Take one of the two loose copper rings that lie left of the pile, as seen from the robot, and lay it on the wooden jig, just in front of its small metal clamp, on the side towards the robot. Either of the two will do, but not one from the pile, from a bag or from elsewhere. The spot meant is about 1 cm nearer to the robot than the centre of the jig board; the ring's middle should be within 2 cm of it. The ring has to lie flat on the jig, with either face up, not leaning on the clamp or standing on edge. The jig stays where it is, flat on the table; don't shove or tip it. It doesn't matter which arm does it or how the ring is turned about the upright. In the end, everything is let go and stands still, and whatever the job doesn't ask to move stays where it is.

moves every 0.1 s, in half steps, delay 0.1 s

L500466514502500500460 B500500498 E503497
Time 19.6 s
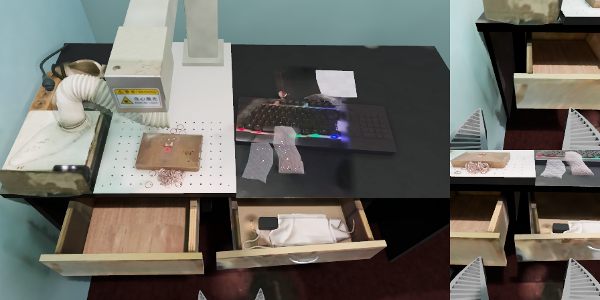C557 R504690281496565576600501504119e502631134 L396694275498566575600499504119e389632129 E500533

L499432526504500500460
L499412534506500500474
L499412534506500502500
L499412534506500502500
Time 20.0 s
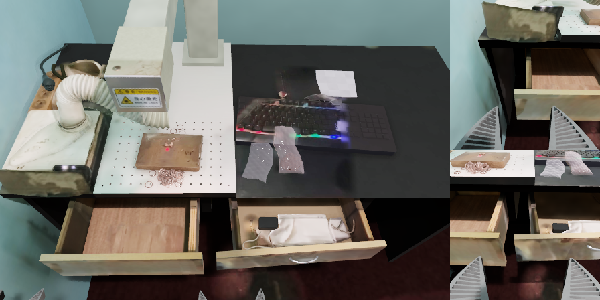C557 R504690281496565576600501504119e502631134 L396681279498564577600499504074e389631133 E500533

L499410534
L497444522
L498476510
hold
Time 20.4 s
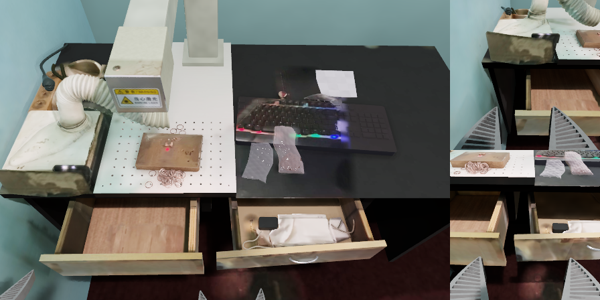C557 R504690281496565576600501504119e502631134 L396668284498562579600499503074e389629140 E500533

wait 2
B504500494
B508501489
B512502484
B515502481
B516503481
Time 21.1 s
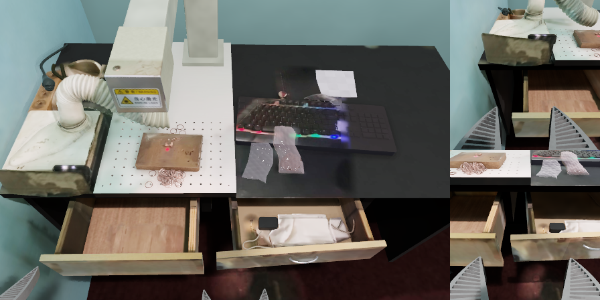C557 R507690281498565576600501502119e502631134 L399668287499562578600500502074e389629142 E500533

B517503480
B517504481
B517504481
B517504481
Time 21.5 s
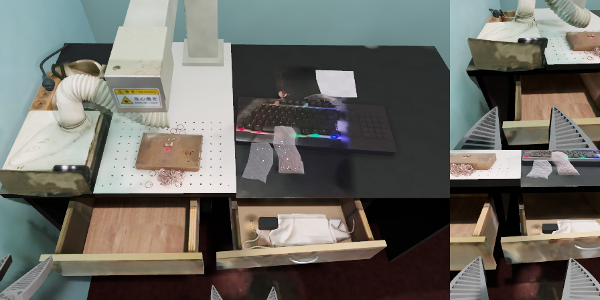C557 R512690283501565576600501498119e501631136 L404668293502562578600500498074e388629149 E500533

B517504481
B517504480
B517505481
B517505481
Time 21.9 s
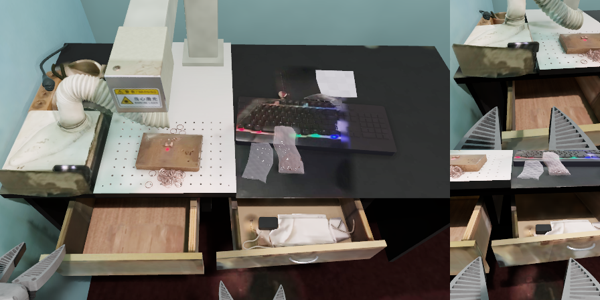C557 R516690285504565576600501494119e500631138 L409668299505562578600500494074e388629155 E500533

B517505481
B517505481
B517504480
B517504480
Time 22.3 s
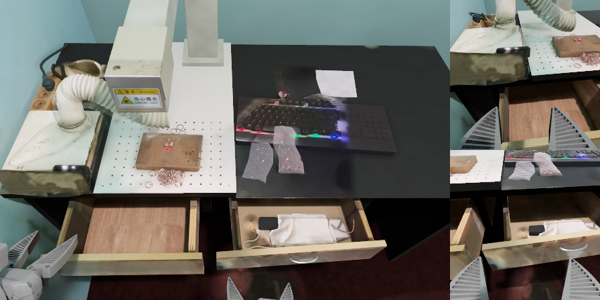C557 R521690286507565576600501490119e498631141 L414668304508562578599500490074e387629162 E500533

B517504480
B517504481
B517504481
B517504481
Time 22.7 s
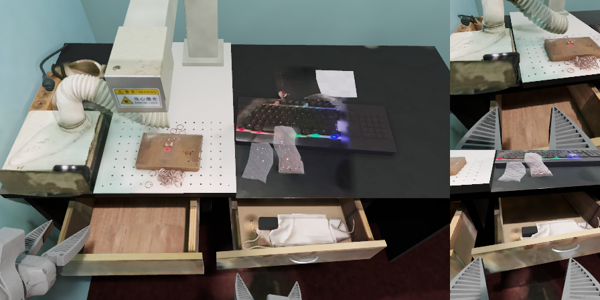C557 R525690288510565575599501487119e497631143 L419668310511562578599500486074e387629169 E500533

B517504481
B517504481
B517504481
B517504481
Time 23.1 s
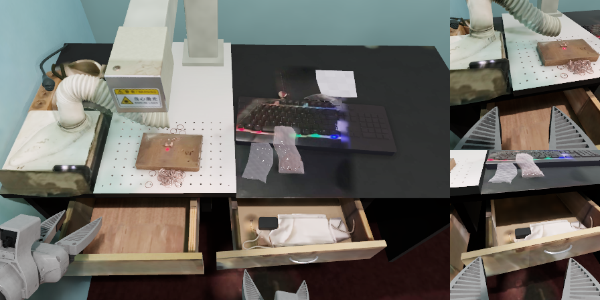C557 R530690289512565575599501483119e496631146 L425668315514562577598500482074e387629175 E500533

B517504481
B517504480
B517503481
B517503481
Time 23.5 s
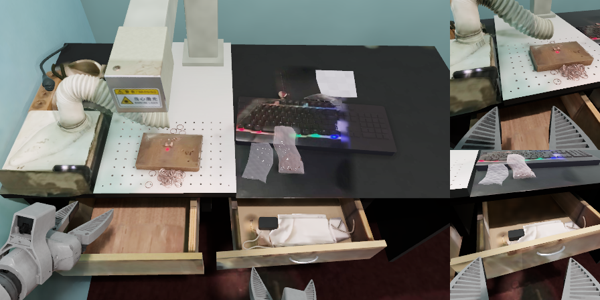C557 R534690290515565574598501479119e495631148 L430668320517562577598500479074e387629182 E500533

B517503481
B517502481
B517502480
B517501480
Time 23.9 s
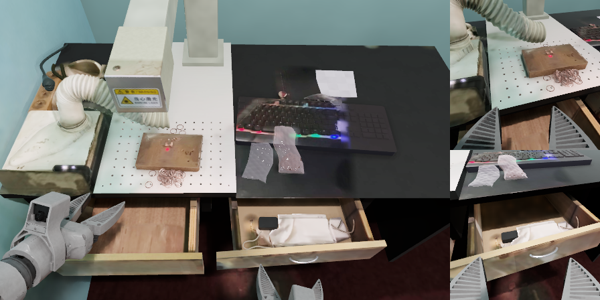C557 R538690291518565574597501475119e494631151 L436668325520562576597500475074e387629189 E500533

B518501480
B518501481
B518501481
B518501481
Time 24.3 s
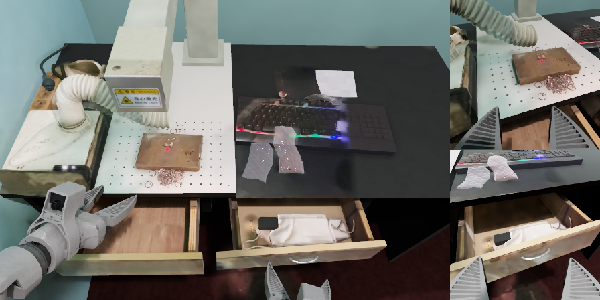C557 R543690292521565573596501472119e493631153 L442668330523562575596500471074e388629195 E500533

B518501481
B518501481
B518501481
B514501486
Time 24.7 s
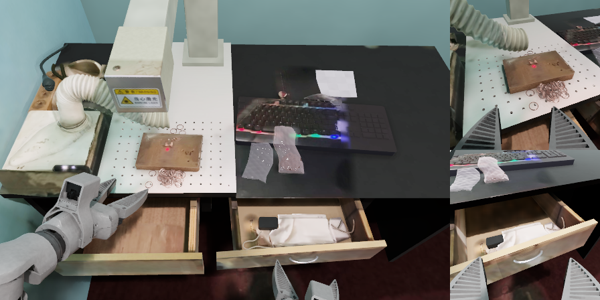C557 R548690292524565572595501468119e493631156 L448668334526562574595500467074e389629202 E500533

B510500492
B506499496
hold
hold
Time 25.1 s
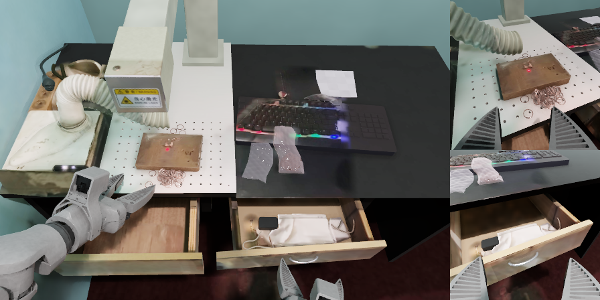C557 R550690293525565572594501466119e493631157 L451668337527562574594500466074e390629205 E500533

hold
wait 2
L509512514502500499460
L516522526502500499460
L514516520502500499474
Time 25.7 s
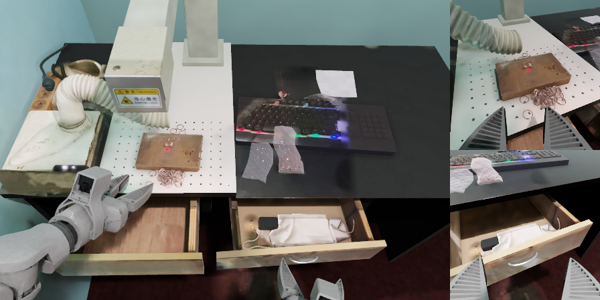C557 R550690293525565572594501466119e493631157 L452670338527562574594500466044e390628206 E500533

L513514517
L510518515
L510518515
L509512512
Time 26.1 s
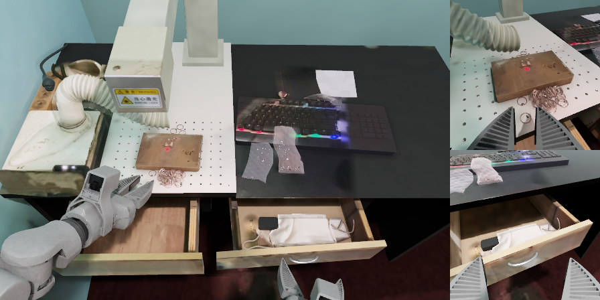C557 R550690293525565572594501466119e493631157 L454674341527562574594500466030e392628208 E500533

L505510509
L504510505
L504508505
L503506503
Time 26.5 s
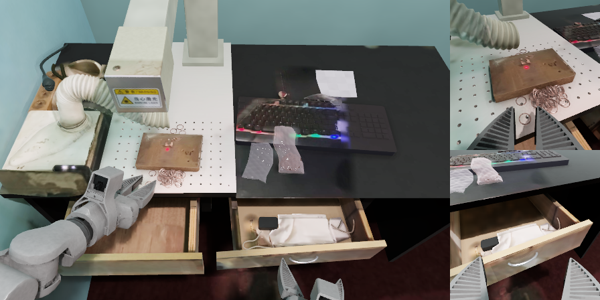C557 R550690293525565572594501466119e493631157 L455677342527562574594500466030e392628208 E500533

L503506503
L501506504
L501506504
L501504504
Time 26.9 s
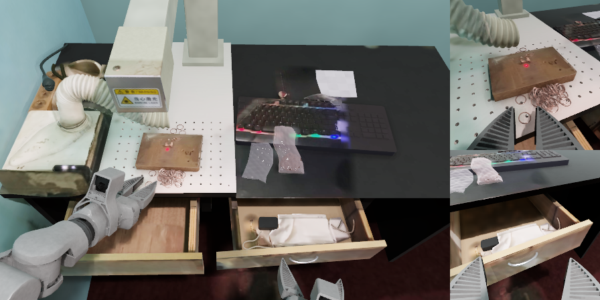C557 R550690293525565572594501466119e493631157 L455678343527562574594500466030e392628208 E500533

L501502502
L501504502
hold
hold
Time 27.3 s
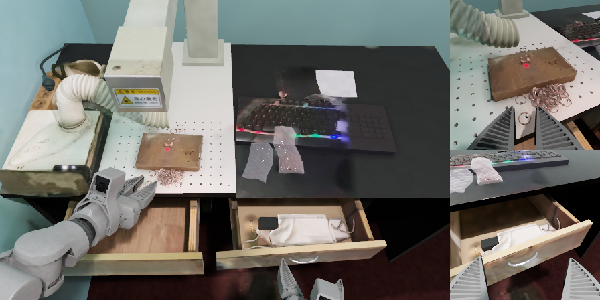C557 R550690293525565572594501466119e493631157 L455678343527561574594500466030e392627208 E500533

hold
hold
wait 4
L500504500501500497478
L500502500501500497478
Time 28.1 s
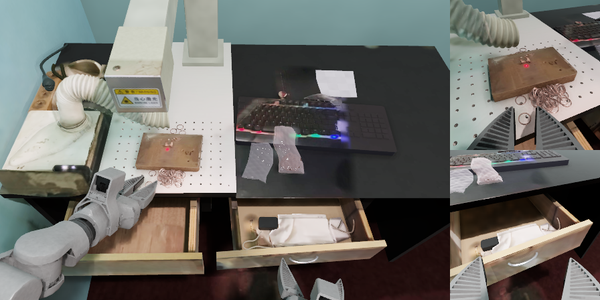C557 R550690293525565572594501466119e493631157 L455678343527561574594500466023e392628208 E500533

L499504498500500500491
hold
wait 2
L500492500500500500505
L500482500
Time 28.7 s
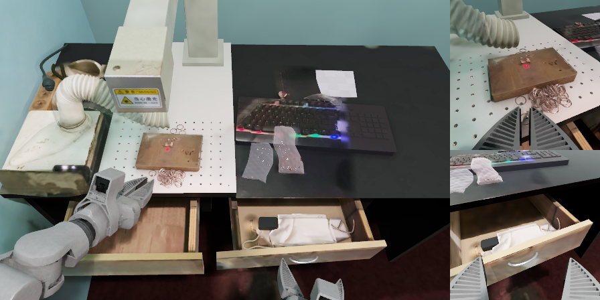C557 R550690293525565572594501466119e493631157 L455678343528561575594500466012e392628208 E500533

L500456500
L501434502
L501450504
L503478503
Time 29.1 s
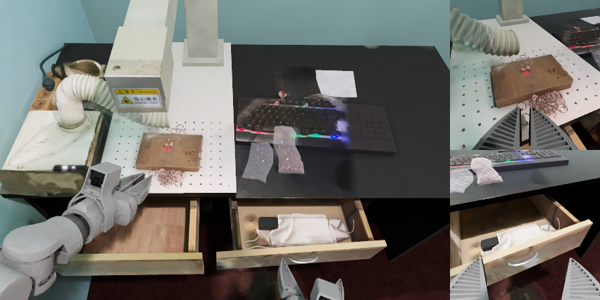C557 R550690293525565572594501466119e493631157 L455671343527561574594500466012e392627209 E500533

L503494503
L501494504
L501496502
L501496502
L501496502
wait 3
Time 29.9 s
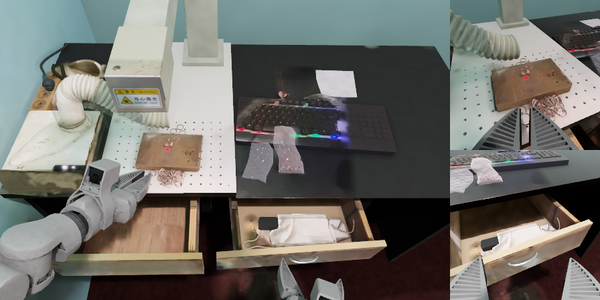C557 R550690293525565572594501466119e493631157 L455669343528561575594500466012e393627210 E500533

hold
L510500528
L519500557
L518494555
L523490556
L527494554
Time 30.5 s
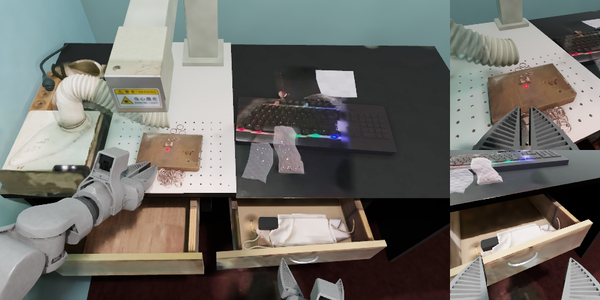C557 R550690293525565572594501466119e493631157 L458670351527561574594500465012e395623217 E500533

L528490552
L524494542
L521498535499500498500
L519502527
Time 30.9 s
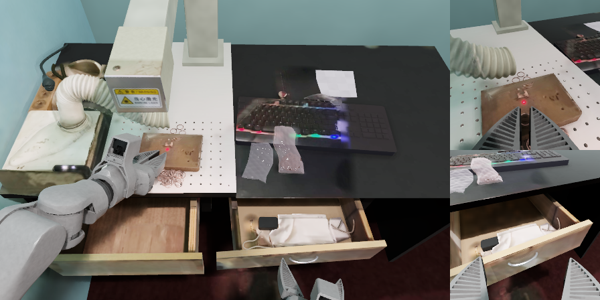C557 R550690293525565572594501466119e493631157 L463671359527562574594500465012e399618225 E500533

L515500524
L511500519
L510498515
L507498514
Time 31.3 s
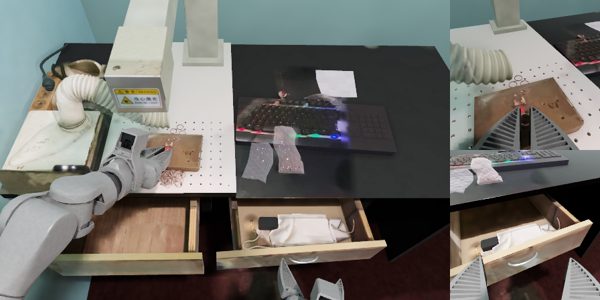C557 R550690293525565572594501466119e493631157 L465671363528562574594499465012e401614229 E500533

L507500512
L505502507
L501506504
L501508502
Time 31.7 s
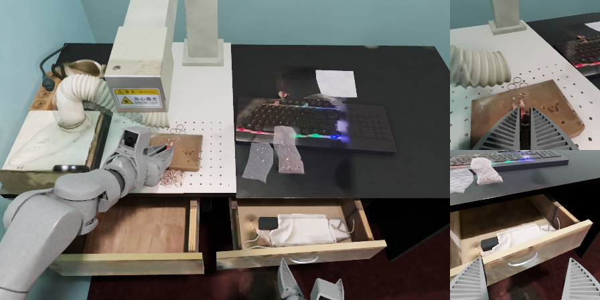C557 R550690293525565572594501466119e493631157 L466672364528562574594499465012e402613230 E500533

L501506502
L501504502
hold
hold
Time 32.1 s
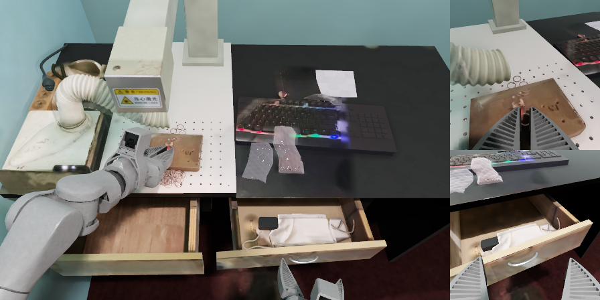C557 R550690293525565572594501466119e493631157 L466673364528562574594499465012e402613230 E500533

hold
hold
L501500502500500500530
L500500500500500500530
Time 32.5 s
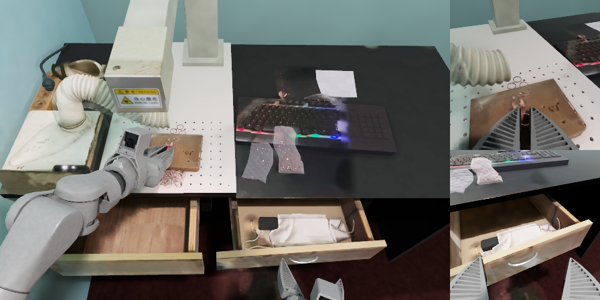C557 R550690293525565572594501466119e493631157 L466673364528562574594499465017e402613230 E500533

L500498500500500500519
L500498500
L499490496
L497482493
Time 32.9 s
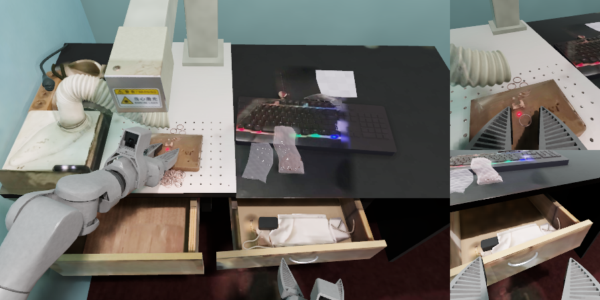C557 R550690293525565572594501466119e493631157 L466672365528561574594499465040e401613229 E500533

L488472468
L480464448
L479458437
L480456435
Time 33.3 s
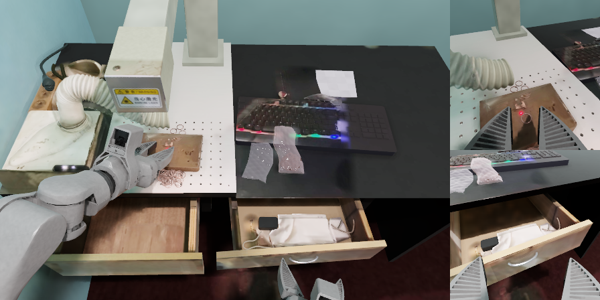C557 R550690293525565572594501466119e493631157 L464664359528561574594499466040e400617226 E500533

L489476459
L496498482
L500506494
L500506494
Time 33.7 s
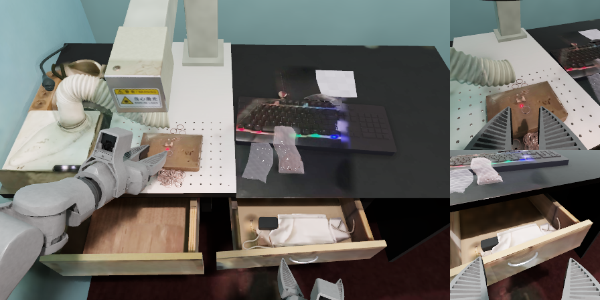C557 R550690293525565572594501466119e493631157 L462659353528561574594499466040e399620221 E500533

L500506496
L500506496
L500504496
hold
hold
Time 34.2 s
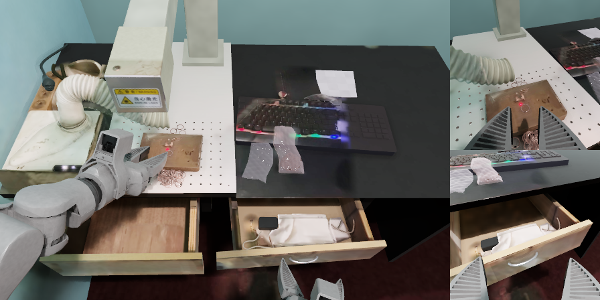C557 R550690293525565572594501466119e493631157 L462659352528561574594499465040e399620221 E500533

hold
hold
hold
hold
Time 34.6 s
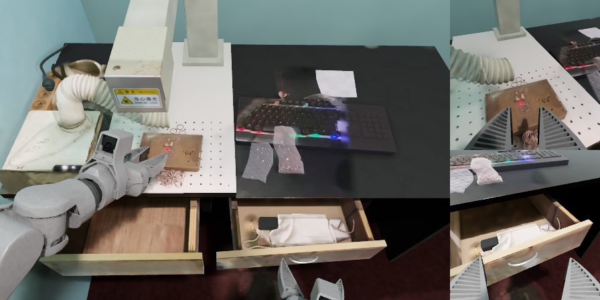C557 R550690293525565572594501466119e493631157 L462659352528562574594499465040e399620221 E500533

hold
hold
hold
hold
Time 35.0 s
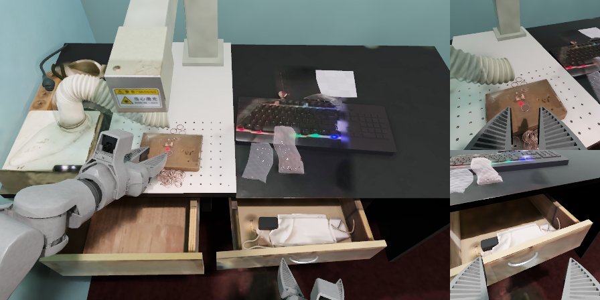C557 R550690293525565572594501466119e493631157 L462659352528562574594499465040e399620221 E500533

hold
hold
hold
hold
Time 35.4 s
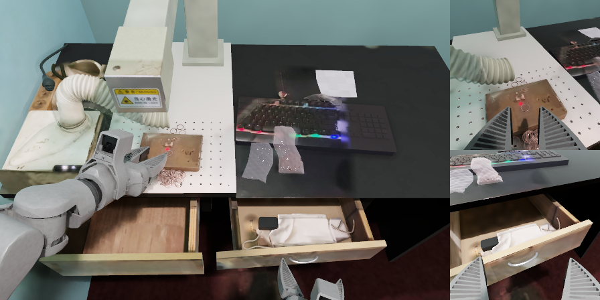C557 R550690293525565572594501466119e493631157 L462659352528562574594499465040e399620221 E500533

done
